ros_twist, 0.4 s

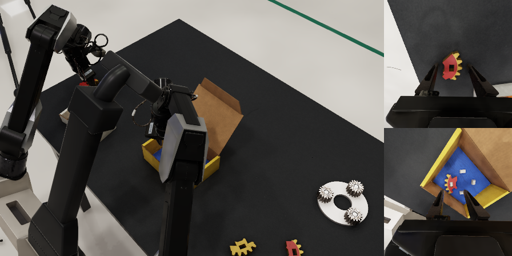R 318 25 94, 16 14 -98, 63 -77 -1, 47. L 336 495 17, 20 -2 -98, -4 -100 1, 65. Camera -106 -516 964, 45 47 -76, 72 -69 0

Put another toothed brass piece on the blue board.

right_twist: {linear: {x: 0.002, y: -0.001, z: 0.015}, angular: {x: 0.00, y: 0.00, z: 0.00}}
right_gripper: {position: 0.046}
left_twist: {linear: {x: 0.000, y: 0.000, z: 0.000}, angular: {x: 0.00, y: 0.00, z: 0.00}}
left_gripper: {position: 0.064}
